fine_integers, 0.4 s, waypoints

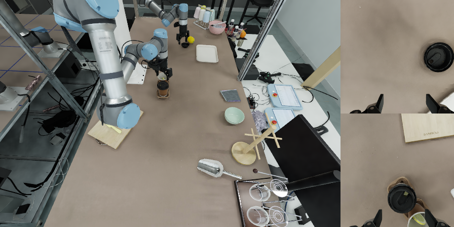R 316 -259 196, 0 -2 -100, -86 51 -1, 88. L 461 378 105, 5 -13 -99, 76 65 -4, 87. Camera 413 -1070 914, -3 57 -82, 100 6 1
31571,-25880,19604,15438,-27238,284,8760,46081,37797,10548,12627,27608,-1464,8715

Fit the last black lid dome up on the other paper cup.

31575,-25876,19549,15527,-27242,276,8755,46283,47269,8006,12170,28997,-14,8755
